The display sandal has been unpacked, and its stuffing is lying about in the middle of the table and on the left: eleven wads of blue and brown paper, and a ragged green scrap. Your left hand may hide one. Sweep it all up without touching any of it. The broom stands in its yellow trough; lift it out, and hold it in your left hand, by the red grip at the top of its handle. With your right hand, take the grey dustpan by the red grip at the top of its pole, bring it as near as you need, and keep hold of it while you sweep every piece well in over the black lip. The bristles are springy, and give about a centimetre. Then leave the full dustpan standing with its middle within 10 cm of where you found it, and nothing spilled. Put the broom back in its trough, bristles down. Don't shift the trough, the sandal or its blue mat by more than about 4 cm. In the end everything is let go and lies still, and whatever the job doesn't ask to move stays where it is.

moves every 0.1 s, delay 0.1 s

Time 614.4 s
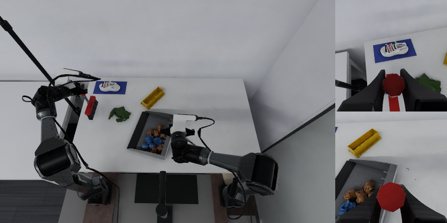C560 R506694347498565576600507496020 L393676389513566574598502482019

R484489505501506506490 L461484520503499499490
R492490502501504505490 L469483516503499499490
R496489501501503505490 L484491509503500499490
R498489501501503505490 L494499503503501498490
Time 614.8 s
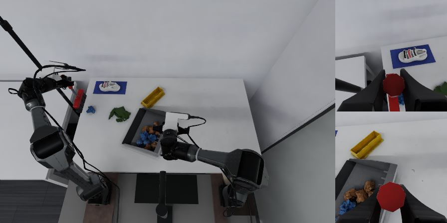C560 R501694349502565576599507491020 L377675398509565576599503485019

R498488500501502506490 L502512499
R497488500501502506490 L505519499
R494494502500501502490 L506518498
R491501503498501498490 L506512498
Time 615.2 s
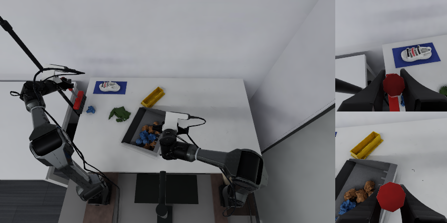C560 R500693349502564576599509490020 L376682399510565576599503484019

R489507504497500494490 L518501500502500499490
R489513504497499491490 L530494501
R490512504497499490490 L548490504502502498490
R491509503497499491490 L563489505502505497490
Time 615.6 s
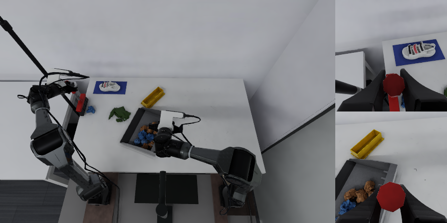C560 R497695351506566575599504488020 L378688400508565576599504486019

R494503502498499495490 L571490503501511497490
R498503500499499496490 L572491500501516497490
R501503499499499496490 L572491494501522497490
R502503499499499497490 L573491488500527497490
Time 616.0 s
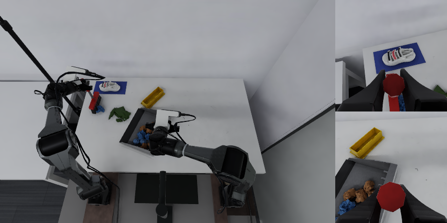C560 R494696352509567574599501488020 L397688403517564575597504475019

R502503499499498497490 L575491478500531497490
R503503499499498497490 L576491469500533497490
R502503499499498497490 L573492460499531496490
R502502499 L570494455499528495490
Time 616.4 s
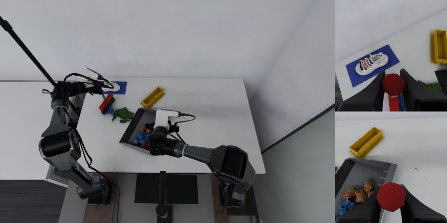C560 R494696352509567574599500488020 L416688398537565567585505448019

R502502499 L565496450498522495490
R502502500 L562497447498518494490
R501502500 L559499448497510494490
L556501450496504494490
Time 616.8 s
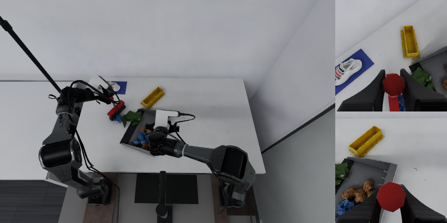C560 R494697351509567573599498489020 L432688386549565558573505432019

L553502458496496494490
L549503464496490494490
L546504471496488496490
L544504475496487497490
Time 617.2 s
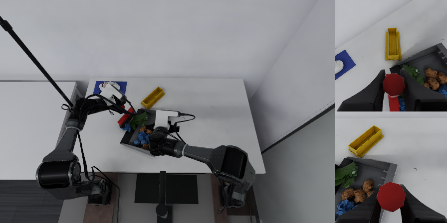C560 R494697351509568573599498489020 L447687374546565561577505436019

L538504480497489497490
L532504483498490497490
L513498489497494498490
L496490495497496498490
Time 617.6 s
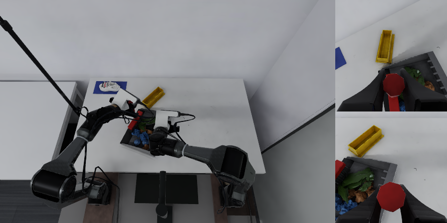C560 R494697351509568573599498489020 L458688369539565565584504445019

L480478503
L472468508
L478469515500502501490
L490474520500504501490
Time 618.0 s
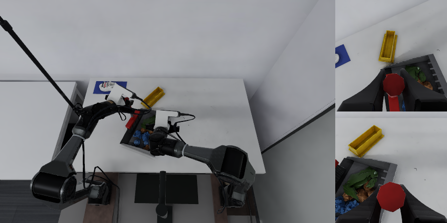C560 R494697351509568573599498489020 L453681371538566565585501448019

L510484532499506500490
L524492540499509499490
L535492548500511499490
L541489551502512499490
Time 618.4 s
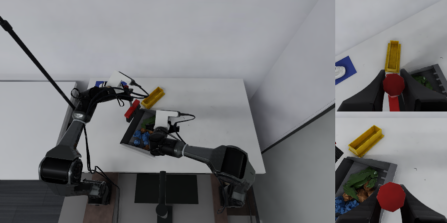C560 R494697351509568573599498489020 L455675384542566562582502443019

L543483551503512499490
L543477549504512498490
L538474540504511498490
L533472531504510498490
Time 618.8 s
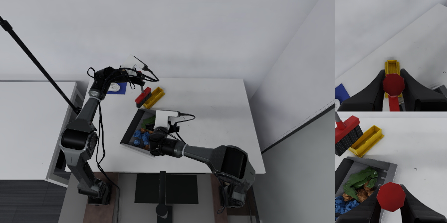C560 R494697351509568573599498489020 L469674404550565557574502432019

L525469518504507498490
L519466509505506499490
L511469499504503499490
L506472493504502498490
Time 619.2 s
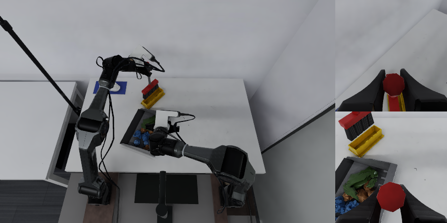C560 R494697351509568573599498489020 L477672415555564554568503427019

L503475490503500498490
L503476490503500498490
L503475490503500498490
L503474490504500498490
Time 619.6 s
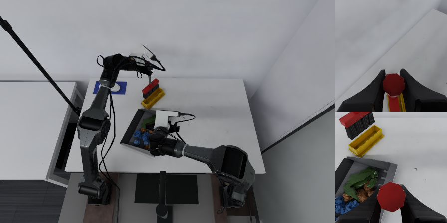C560 R494697351509568573599498489020 L477672415555565553568503427019

L502476491504500498490
L501481493504500498490
L500489496
L501498499
